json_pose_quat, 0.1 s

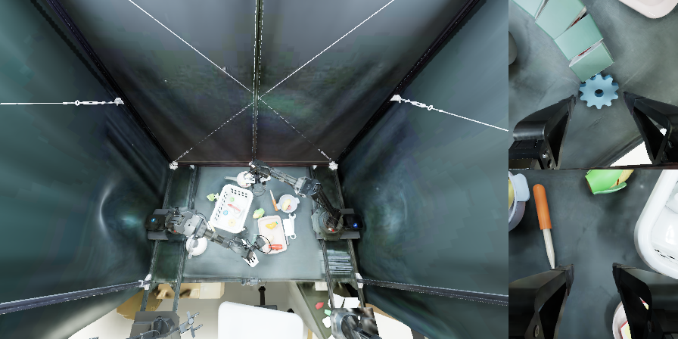R 197 -30 136, -31 -13 -94, -10 99 -10, 35. L -180 47 25, 2 -3 -100, -79 -61 0, 60. Camera -231 25 1269, 44 -2 -90, -1 -100 2
{"right": {"position": [0.197, -0.030, 0.136], "rotation": [0.158, 0.044, -0.985, 0.058], "gripper": 0.035}, "left": {"position": [-0.180, 0.047, 0.025], "rotation": [0.008, 0.897, -0.441, 0.016], "gripper": 0.060}}

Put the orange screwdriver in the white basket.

{"right": {"position": [0.199, -0.068, 0.117], "rotation": [0.222, 0.099, -0.965, 0.103], "gripper": 0.034}, "left": {"position": [-0.179, 0.047, 0.019], "rotation": [0.006, 0.898, -0.440, 0.017]}}
